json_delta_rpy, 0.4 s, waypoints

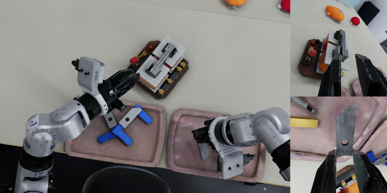R 231 -120 60, 4 33 -94, -44 85 28, 20. L 322 44 138, 74 -61 -29, -39 -73 56, 19. Camera 84 -18 916, 24 3 -97, 14 -99 0

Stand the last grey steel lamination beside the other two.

{"right": {"position": {"x": 18.8, "y": 19.5, "z": 17.7}, "rotation": {"roll": 15.8, "pitch": 2.5, "yaw": -6.7}, "grip": 0.00}, "left": {"position": {"x": -3.5, "y": 7.3, "z": 9.3}, "rotation": {"roll": -4.8, "pitch": -1.4, "yaw": 0.3}, "grip": 0.24}}
